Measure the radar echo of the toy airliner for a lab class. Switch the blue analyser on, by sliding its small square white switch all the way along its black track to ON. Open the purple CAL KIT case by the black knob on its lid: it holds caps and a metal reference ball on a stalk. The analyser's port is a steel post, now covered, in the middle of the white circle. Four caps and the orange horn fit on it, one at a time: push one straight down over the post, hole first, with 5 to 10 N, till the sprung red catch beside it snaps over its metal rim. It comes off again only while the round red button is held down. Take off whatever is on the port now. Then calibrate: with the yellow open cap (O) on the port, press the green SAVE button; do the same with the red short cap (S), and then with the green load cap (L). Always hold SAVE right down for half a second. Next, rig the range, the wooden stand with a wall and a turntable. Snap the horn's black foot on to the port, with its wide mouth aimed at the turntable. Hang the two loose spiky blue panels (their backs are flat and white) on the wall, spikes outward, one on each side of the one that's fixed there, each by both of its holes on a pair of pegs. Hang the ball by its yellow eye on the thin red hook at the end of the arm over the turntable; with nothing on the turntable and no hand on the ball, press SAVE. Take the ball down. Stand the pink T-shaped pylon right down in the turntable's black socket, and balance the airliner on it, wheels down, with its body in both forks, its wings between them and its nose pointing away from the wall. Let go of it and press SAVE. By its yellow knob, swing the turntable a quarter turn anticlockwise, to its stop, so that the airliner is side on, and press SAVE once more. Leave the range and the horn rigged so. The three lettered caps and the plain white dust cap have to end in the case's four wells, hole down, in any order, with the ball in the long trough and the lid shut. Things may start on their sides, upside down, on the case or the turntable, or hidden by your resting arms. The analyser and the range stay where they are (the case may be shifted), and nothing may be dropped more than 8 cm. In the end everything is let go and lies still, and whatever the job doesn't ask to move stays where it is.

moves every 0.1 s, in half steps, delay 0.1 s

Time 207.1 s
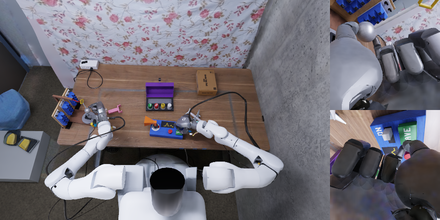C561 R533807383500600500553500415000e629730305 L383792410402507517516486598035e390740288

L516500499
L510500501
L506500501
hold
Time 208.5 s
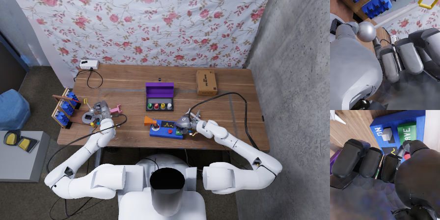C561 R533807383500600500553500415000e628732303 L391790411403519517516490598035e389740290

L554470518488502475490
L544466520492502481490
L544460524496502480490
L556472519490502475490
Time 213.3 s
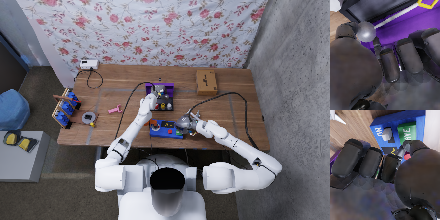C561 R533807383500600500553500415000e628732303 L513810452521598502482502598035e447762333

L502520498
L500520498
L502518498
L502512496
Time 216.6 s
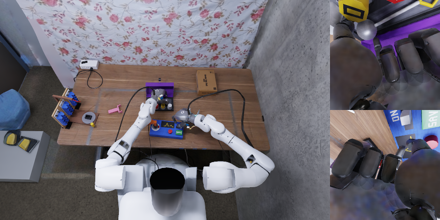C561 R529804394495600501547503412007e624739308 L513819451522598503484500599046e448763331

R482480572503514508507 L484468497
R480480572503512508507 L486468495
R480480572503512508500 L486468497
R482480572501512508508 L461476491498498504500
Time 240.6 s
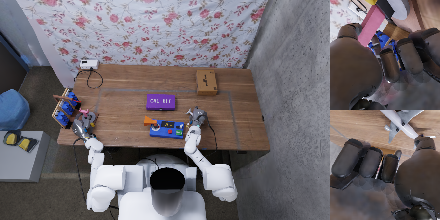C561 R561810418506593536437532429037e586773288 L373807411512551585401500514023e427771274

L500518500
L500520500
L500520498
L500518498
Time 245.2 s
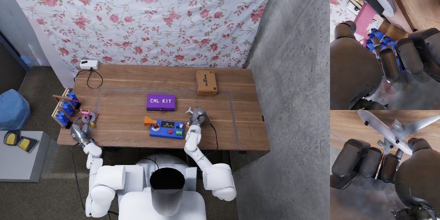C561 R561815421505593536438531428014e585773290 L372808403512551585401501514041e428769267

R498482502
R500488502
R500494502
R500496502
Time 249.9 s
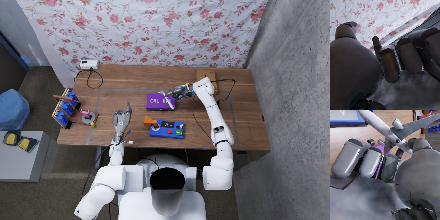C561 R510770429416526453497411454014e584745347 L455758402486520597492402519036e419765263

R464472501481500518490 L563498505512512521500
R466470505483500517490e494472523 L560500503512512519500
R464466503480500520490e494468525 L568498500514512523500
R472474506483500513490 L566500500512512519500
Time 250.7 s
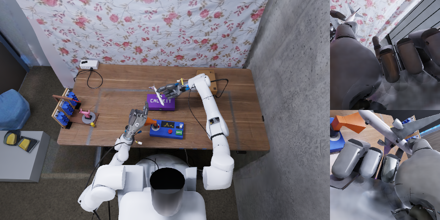C561 R495758429414491450522405479014e577737355 L480757402499500600522402500036e419768275

R490492505494502504490 L534502497505506508500e484496527
R486492501491502507490 L536502495507508509500e480494530
R482486500491502509490 L540504493507508509500
R486486501493502509490 L532504495505506508500
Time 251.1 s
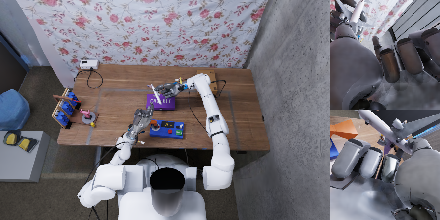C561 R492755429414483452527405485014e576735356 L487757402503495600528404494036e418768279

R490488501495502506490e504492504 L524502496502506506500
R492494499495500506490e508490505 L520502498502504506500e486494519
R496500502496500502490 L520504496502504506500e484492521
R494498500496500502490 L520504496502504506500
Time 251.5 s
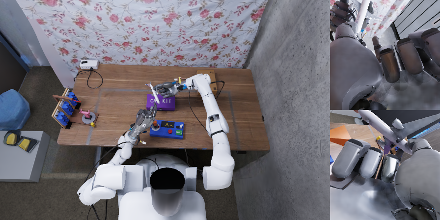C561 R490753429415477453532406488013e576734357 L491757401506493600531405491036e417767282

R492494501496500504490 L520504496502504506500
R492494499 L516504497502504506500
R494496500 L508504497
R496496500 L504504500
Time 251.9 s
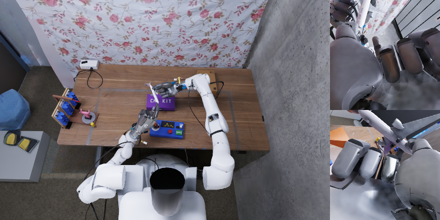C561 R489752429415475453533406490013e575733358 L494757401508491599533406489036e416767284

L504504498
L504504498
L504504498
L504504498
hold
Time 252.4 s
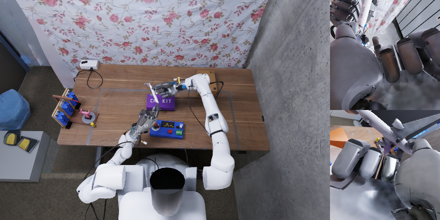C561 R489752429415475453533406490013e575733358 L494757401509491599534407489036e416767284

hold
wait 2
L504498520
L505498536
L503494536
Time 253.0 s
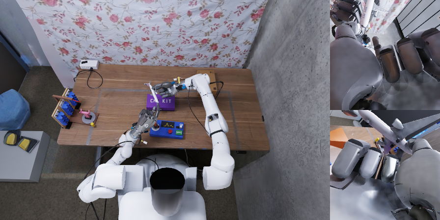C561 R489752429415475454533406490013e575733358 L495758402510492599535407489036e416767286

L503494532
L504496528e499498532
L502496524e495496533
L503498518
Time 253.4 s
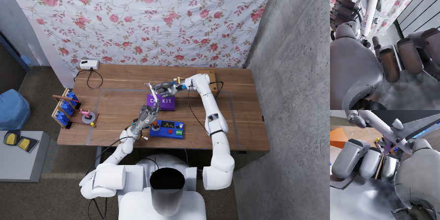C561 R489752429415475454533406490013e575733358 L496757408509492599534407489036e418768291

L501498516
L499498516
L501498516
L501498516
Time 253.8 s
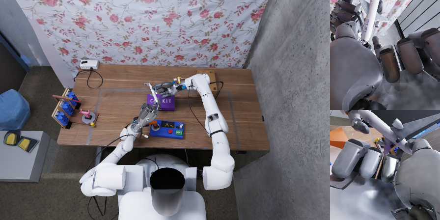C561 R489752429415475454533406490013e575733358 L496757411509491599535407488036e417767295

L501496510e494494521
L500496506500500498482e493494515
L502500502502500500482
L500500500500500500494
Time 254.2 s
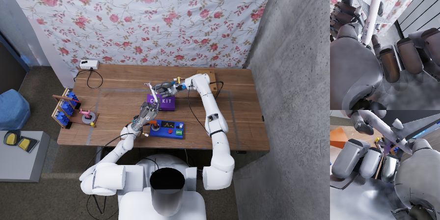C561 R489752429415475454533406490013e575733358 L496757413509491599534407488020e417767297

hold
hold
hold
hold
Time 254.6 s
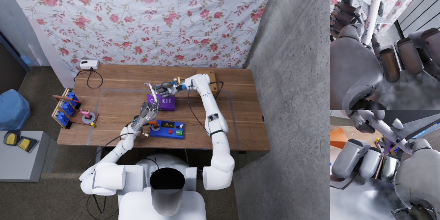C561 R489752429415475454533406490013e575733358 L496757413509491599534407488016e417767297

L500500500500500500483
L500500500500500500483
L500500500500500500489
L500500500500500500489
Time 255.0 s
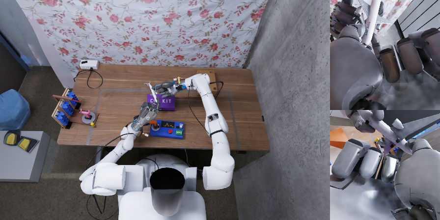C561 R489752429415475453533406490013e575733358 L496757413509491599534407489014e417767297

L500500500500500500489
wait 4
R502500500498500500514
R502500500498500500506
hold
hold
hold
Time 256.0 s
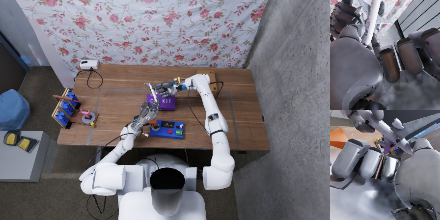C561 R489752429415474454533406490017e575733358 L496757413510491599534407489014e417767297

hold
R500500500500500500517
R500500500500500500517
R500500500500500500510
hold
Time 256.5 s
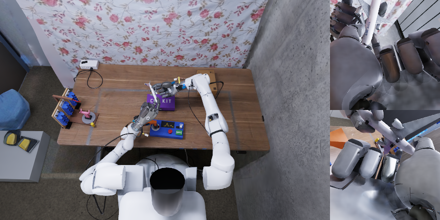C561 R489752429415474454534406491030e575733358 L496757413510491599534407489013e417767297

hold
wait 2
R525510514
R550516528
R550520528
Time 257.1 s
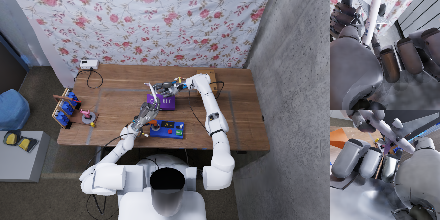C561 R490751429416473453535407491031e575732358 L496757413510491599534407489013e417767297

R549518528
R553520530
R549518528
R530522503509498493500e522488500 L470502501492492505490e463478491
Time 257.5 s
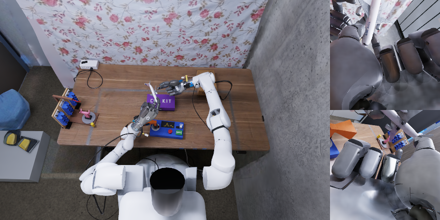C561 R502755436415474453534406490031e577726361 L496757413509491599534407489013e416766297

R514524481521490488500e545514484 L440506499483486509490e436460473
R514534473521488484500 L441506493483488511490
R505532467519488488495 L443508491481488512490
R509530469523488488495 L435510493479484512490
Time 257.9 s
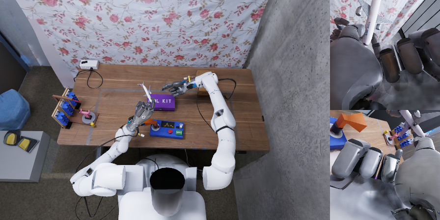C561 R506759434417485447529406481031e583726359 L486758413500502600540408502013e407760293

R512528473521490490500 L441508493483486511490
R510524473521488490500 L443508493483486511490
R512528471523488488500e541504481 L435510495479484512490
R510524475521490488500e539500483 L441508495483488511490
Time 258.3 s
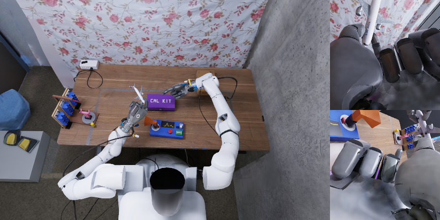C561 R509764429420500440524408468030e589730355 L474760413488516598545413519013e397751287

R512530471521488486494 L443508493483488511490
R507528467523486488494 L435512495479484512490
R510528471519488490500 L443508495483486511490
R510526471519488490500 L443510495483488511490
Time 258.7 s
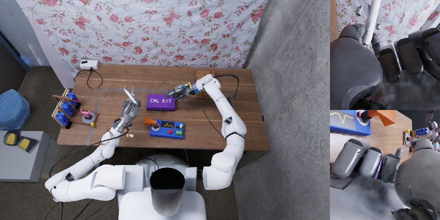C561 R512768424426516435519412456024e596731351 L461763413476528593549420536013e389739284

R512528471523488488500 L437516495481486512490
R510524473521490488500 L444512497483486513490
R508524471521488490494e532498479 L445514495483486513490e487454485
R509526469523488488494e532498477 L439518495479486512490e490460479
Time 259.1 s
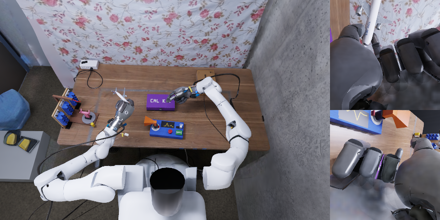C561 R514773419432531434516418445022e602732347 L449766412464537586550430551013e384727284

R512528471519490488500 L442516497481486510490
R507524469519488490500 L442512499483486511490
R510526471523488488500 L440518497481486514490e498486474
R510524473521488490500 L446518497481488512490e503508466
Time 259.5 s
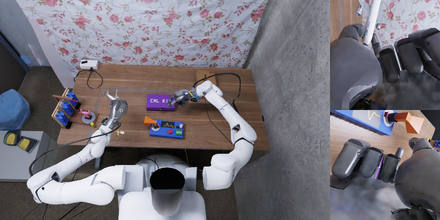C561 R517778415440547435514426434017e608732343 L436770412452545575548442565013e382721281

R507524469519488490493 L440516499483486509490
R509528469521488488493 L434516502483484511490
R509524469519488490500 L440518501483484511490e503508488
R507524469521488490500 L442520501481486512490e503514490
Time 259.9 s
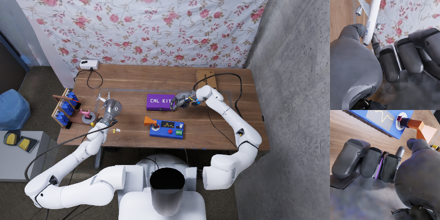C561 R520782410449561439514436425011e613732337 L424775411441550563545455577013e383721277

R511528469523488488500 L436518501481484512490
R507524469519488490500 L438512505485486509490
R507524467519488490500 L440518505485486511490
R509526469521488490500 L436524503481484514490e501510516
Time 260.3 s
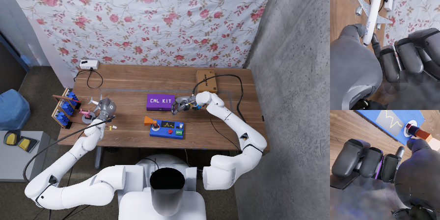C561 R522787405459573446515447417011e617731332 L412780411431553549538469587013e383722277

R507526469519488490500 L442522503481486512490e503518516
R507526467519488490495 L442522503483486509490
R509524467521488488495 L438524505483484511490
R509524467519490490500 L440528503483486511490
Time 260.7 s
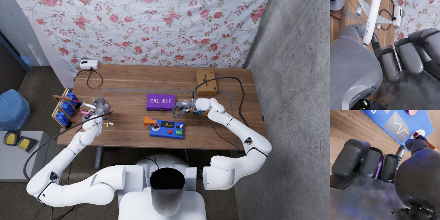C561 R525791401467582454518457411005e621730327 L401784411423553536532482593013e383723280

R505524467519488490500 L442528503481488512490e504520528
R509526467521488490500 L436532501479486512490e508534529
R507524465519488490500 L440528505483484509490
R511530461523486488500 L469510509492492505490
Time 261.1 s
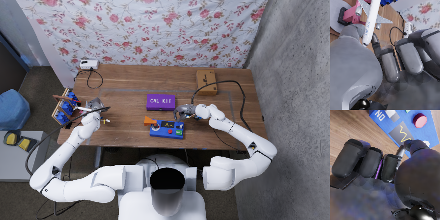C561 R528796396478592467522471407001e625728321 L387792410415550518521500598013e383725286

R510534457527484486500 L492502505e508526503
R505524463515490491500 Le510532495
R501522466511490493500
R508522475519490492500 L498494504
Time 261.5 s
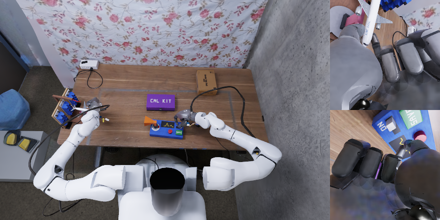C561 R530800390488597480528484405001e628726315 L384793410415550515519502598013e384729288

R507526467517490493500e509504467 L498496502
R502518474508494495500e504510478 Le508520497
R500510482506494496500 Le508524497
R505508488510494495500
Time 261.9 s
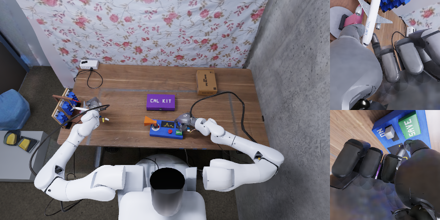C561 R532804386494599489532492406001e630726311 L384793410414549515519502598013e385730288

R503510484510494495500
R502514482508496495500
R501512484508496497500
R503512484508496497500
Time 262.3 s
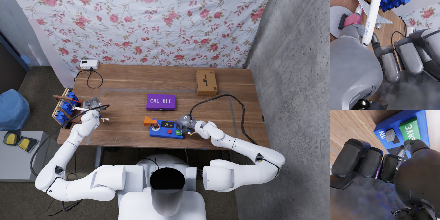C561 R533806385498600497535497406001e630725309 L384792411415550515519502598013e385731288

R501510484506496498500
R499506488e499508488
R498502494e499510490
hold
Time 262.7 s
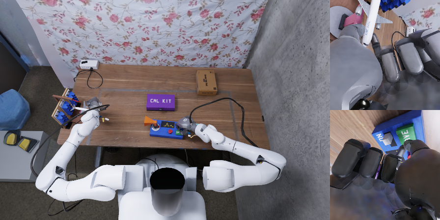C561 R534807383500600500537500407001e631725307 L384793411415550515519502598013e385731287

hold
hold
hold
hold
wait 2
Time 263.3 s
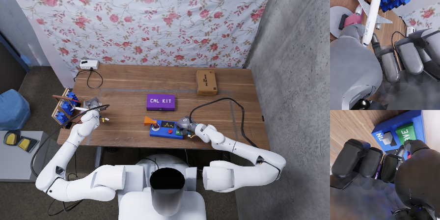C561 R534807383500600500537500407001e631725306 L384793411414550515519502598013e385732287

hold
L500506500
L500512500500498500490
L502516500
L502516498
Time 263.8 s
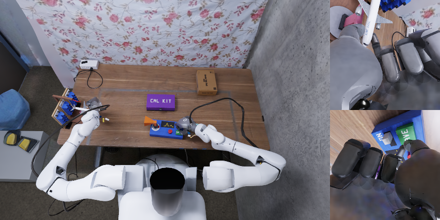C561 R534807383500600500537500407001e631726306 L384794411414549515518502598013e386732288

L502516498498498500490
L502516498
L502516500
L500518500
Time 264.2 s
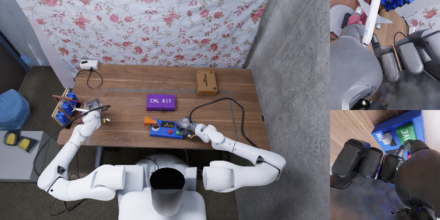C561 R534807383500600500537500407001e631726306 L384796410414549514518503598013e386733288

L502518500
L502518500
L500512500
L500506500
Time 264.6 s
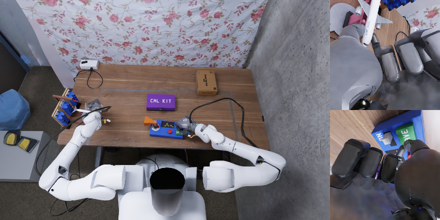C561 R534807383500600500537500407001e631726306 L384799410414549514518503598013e387735288

hold
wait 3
L498504500
L498506500
L498504500500498500514
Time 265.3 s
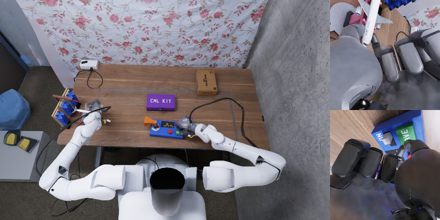C561 R534807383500600500537500407001e631726306 L384800411414549514517503598013e387735289

L500504498500498498507
hold
hold
hold
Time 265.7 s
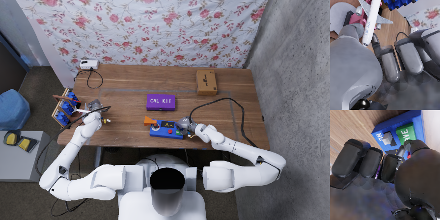C561 R534807383500600500537500407001e631726306 L384800411414550513517503599017e387735289

hold
L500502500500500500517
L500500500500500500517
L500500500500500500509
hold
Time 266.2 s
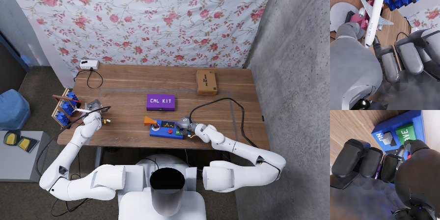C561 R534807383500600500537500407001e631726306 L384800411414550513517503599031e387735289

hold
hold
L518490497
L536480495
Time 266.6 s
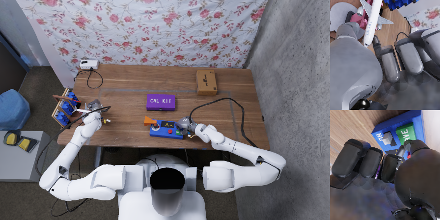C561 R534807383500600500537500407001e631726306 L384800410414550513516503599031e387735289

L548474496
L548472496
L546494476504504504500
L547516458507508509500
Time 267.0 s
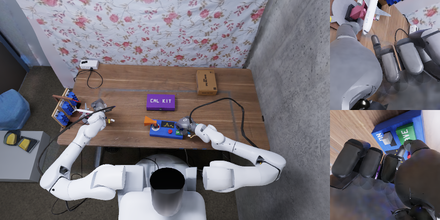C561 R534807383500600500537500407001e631726306 L392795409414549513516502599031e387736288

L542534446505506508500
L529546443494514500500
L514546447488520495500
L499534458488516497500
